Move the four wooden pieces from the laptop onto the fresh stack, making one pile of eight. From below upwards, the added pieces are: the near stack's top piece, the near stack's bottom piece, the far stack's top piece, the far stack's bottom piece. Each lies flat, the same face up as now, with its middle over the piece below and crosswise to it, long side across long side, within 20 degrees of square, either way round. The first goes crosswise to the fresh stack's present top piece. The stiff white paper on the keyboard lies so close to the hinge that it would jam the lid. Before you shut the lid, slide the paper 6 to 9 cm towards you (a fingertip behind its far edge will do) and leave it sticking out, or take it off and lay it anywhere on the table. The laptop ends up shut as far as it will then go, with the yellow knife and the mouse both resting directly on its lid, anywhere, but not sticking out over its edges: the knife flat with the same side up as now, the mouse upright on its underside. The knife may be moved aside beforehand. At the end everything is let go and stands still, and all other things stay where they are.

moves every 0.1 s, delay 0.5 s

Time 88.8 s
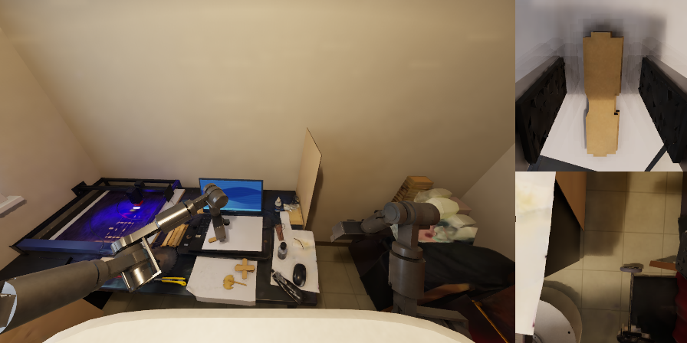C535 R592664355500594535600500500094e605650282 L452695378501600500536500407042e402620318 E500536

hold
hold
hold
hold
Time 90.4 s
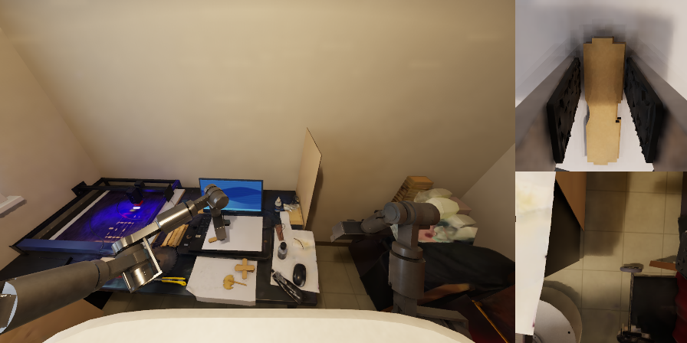C535 R592664355500594535600500500094e605650282 L452696378501600500536500407023e403621317 E500536

hold
hold
hold
L500499500
L500498500
L500496500
L500495500
L500497500
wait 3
L501489499
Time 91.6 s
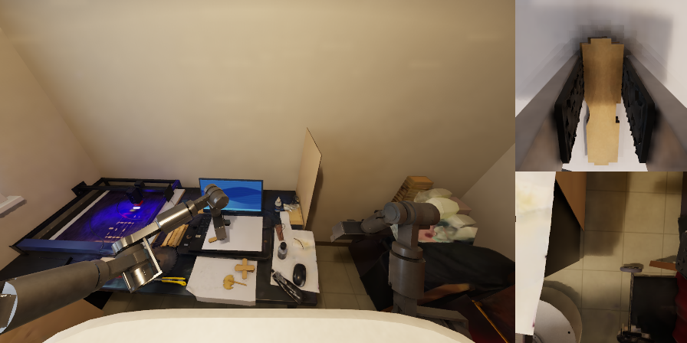C535 R592664355500594535600500500094e605650282 L452696378501600500536500407021e403621318 E500536

L502479498
L514483483500493500500
L526490468500486500500
L528497464500477500500
L527500467500469500500
L526500468499467500500
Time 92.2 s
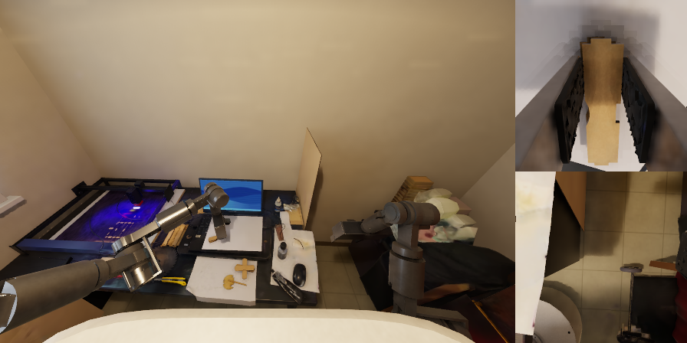C535 R592664355500594535600500500094e605650282 L453692378500600501536500407021e404621317 E500536

L525500471500467500500
L525501471500467499500
L524501470500467499500
L525502469500468500500e521512480
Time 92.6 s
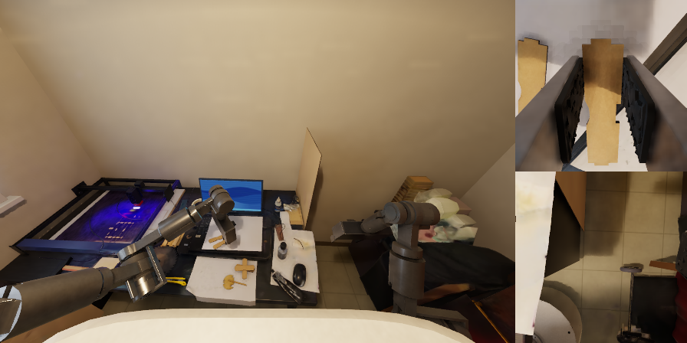C535 R592664355500594535600500500094e605650282 L463688366500600501562501421021e409626313 E500536

L526503468499470500500e518509482
L518511477500479500500
L514518484500487500500
L507518492500494500500
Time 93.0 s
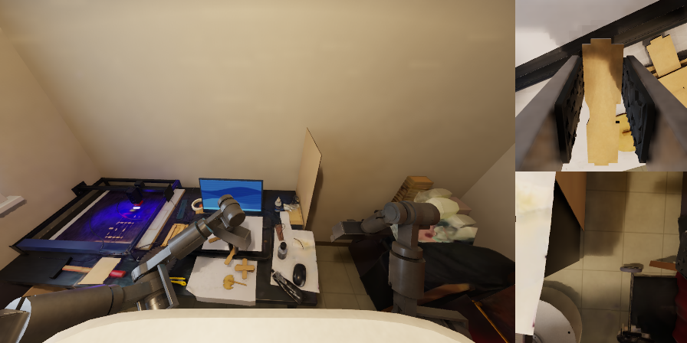C535 R592664355500594535600500500094e605650282 L473688353500600501593500464021e420635303 E500536

L501517497e489501503
L499509499e489499506
L498502500
hold
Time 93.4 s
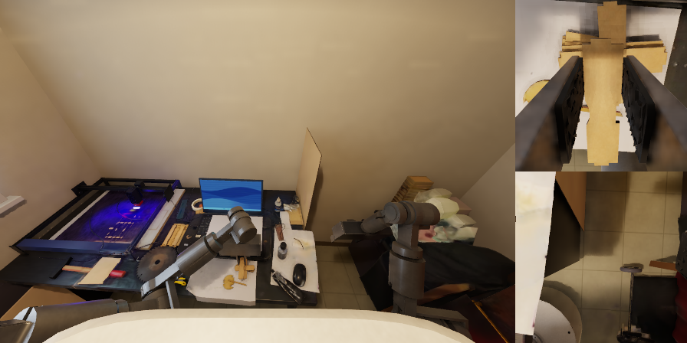C535 R592664355500594535600500500094e605650282 L483692342500600500600500502021e428639295 E500536

hold
hold
L500500502
L500500503
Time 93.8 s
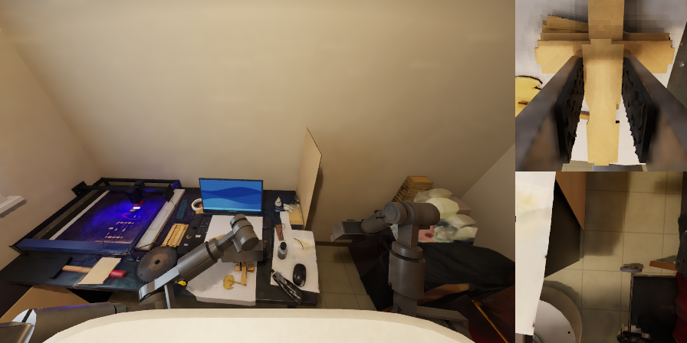C535 R592664355500594535600500500094e605650282 L484697340500600500600500505021e427641294 E500536

L500500503
L500501503
L500501503e493496508
L500500502e493496508
L499500503
L499501503
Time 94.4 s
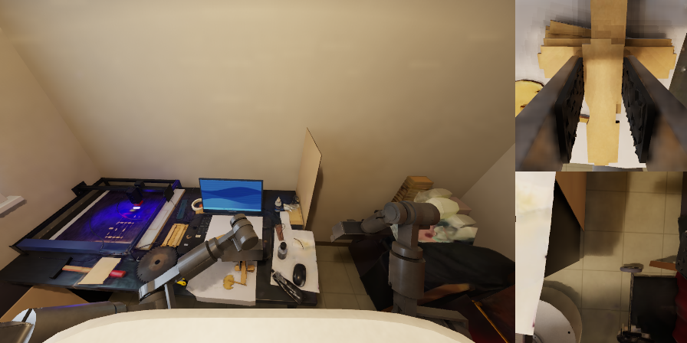C535 R592664355500594535600500500094e605650282 L484697341500600501600500505021e427640294 E500536

L499501503
L500501503
L500501503
L500500502
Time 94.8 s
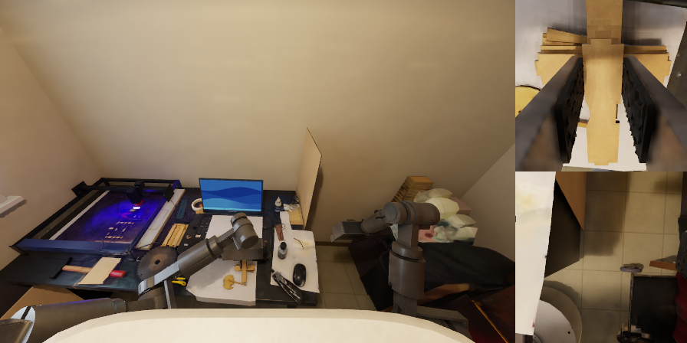C535 R592664355500594535600500500094e605650282 L484697342500600501600500505021e426639296 E500536

L500500503
L500501503e496496506
L499501503e495496506
L499500503
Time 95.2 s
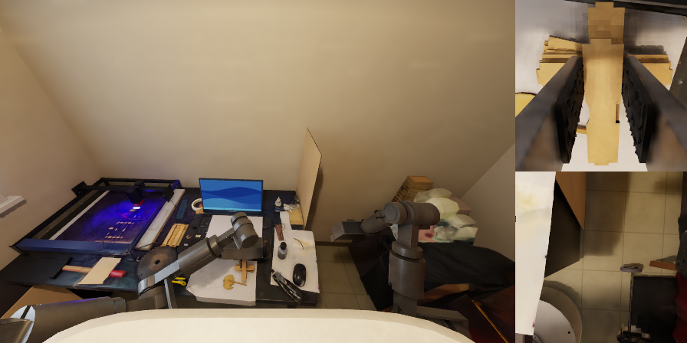C535 R592664355500594535600500500094e605650282 L484698343500600501600500505021e425639297 E500536

L500500503
L500501503
hold
L500500501
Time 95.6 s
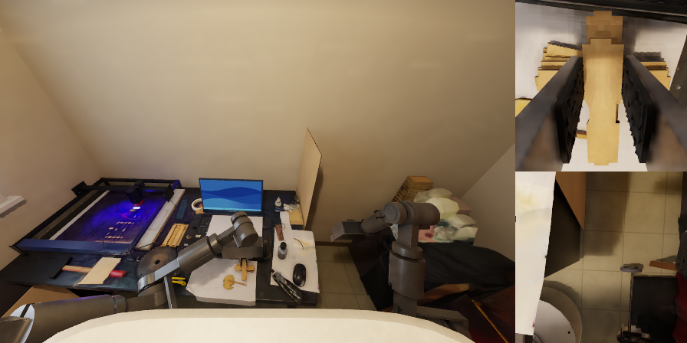C535 R592664355500594535600500500094e605650282 L484698345500600501600500505021e425638298 E500536

L500501502
L499502503
L500501503
L500501502
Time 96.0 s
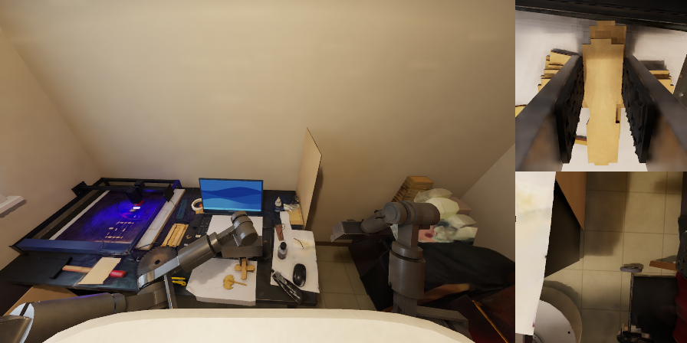C535 R592664355500594535600500500094e605650282 L484699346500600501600500505021e424637299 E500536

L500501501
L500502502
L500502502
L500502501
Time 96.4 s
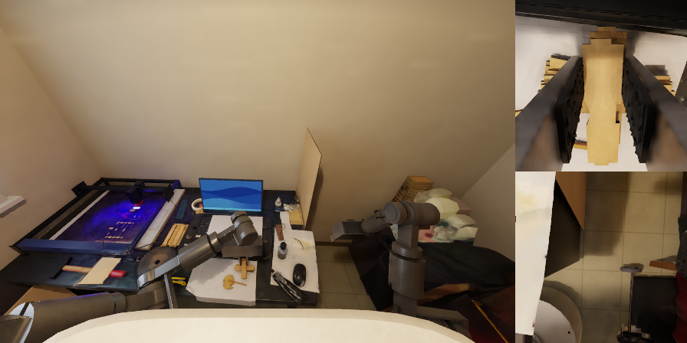C535 R592664355500594535600500500094e605650282 L484699347500600501600500505021e424637300 E500536

L500503500
L500502500
hold
hold
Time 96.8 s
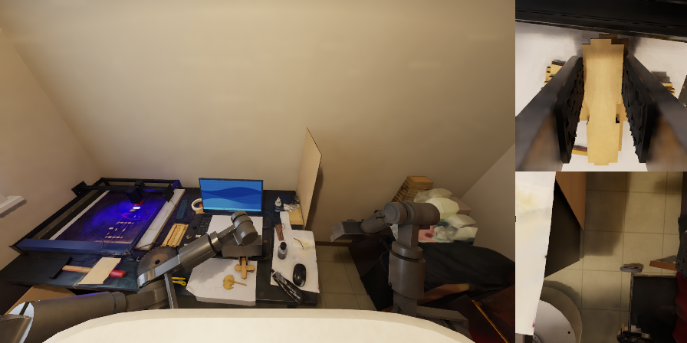C535 R592664355500594535600500500094e605650282 L483700347500600501600500505021e424636300 E500536

hold
hold
L500500500500500500518
L500500500500500500518
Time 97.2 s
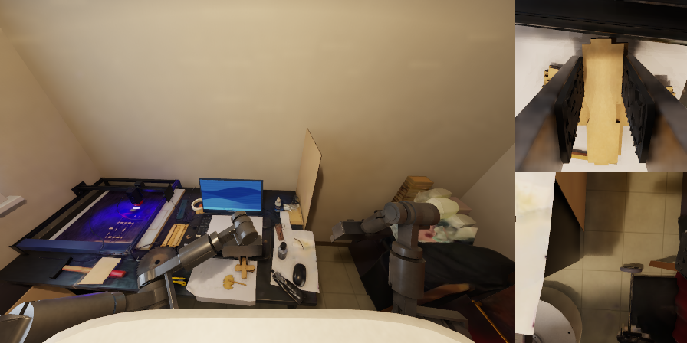C535 R592664355500594535600500500094e605650282 L484701348500600501600500505021e424636300 E500536

L499500500500500500505
hold
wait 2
L500489500500500500516
L500478500500500500516
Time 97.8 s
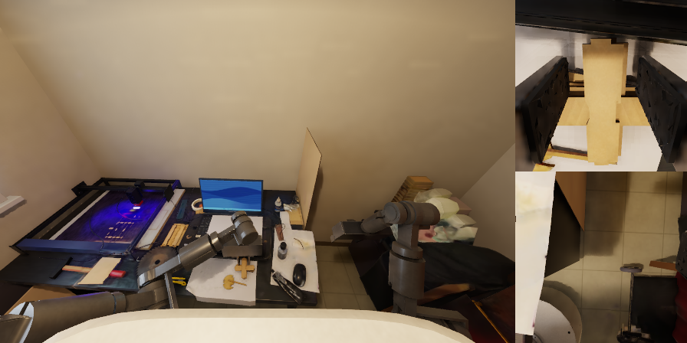C535 R592664355500594535600500500094e605650282 L484701348500600501600500505038e424636300 E500536

L492469507500498499537
L484463513500495499534
L470476525500491500520
L457492535500489500506
L453497537500488500500e468488518
